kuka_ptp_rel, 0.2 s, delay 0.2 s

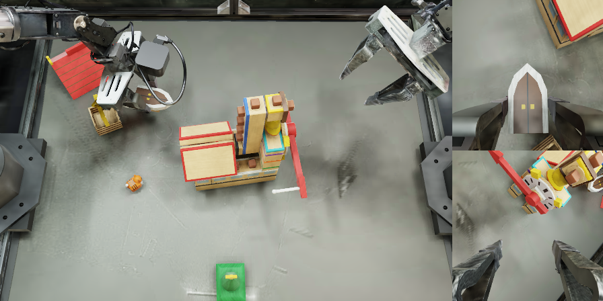R joints -36 -33 39 24 61 79, 97 -196 230, -8 54 -84, 54 72 42, 53. L joints 38 -5 41 -30 41 74, 160 165 84, -9 -43 -90, -98 22 -1, 43. Camera -267 12 839, 38 0 -92, 1 -100 0

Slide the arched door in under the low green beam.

R: PTP_REL {A1 -0.49, A2 0.21, A3 -0.10, A4 0.59, A5 -0.20, A6 0.79}
R: GRIP(54.3)
L: PTP_REL {A1 0.00, A2 1.97, A3 -2.23, A4 0.56, A5 -0.18, A6 -1.79}
L: GRIP(0.0)
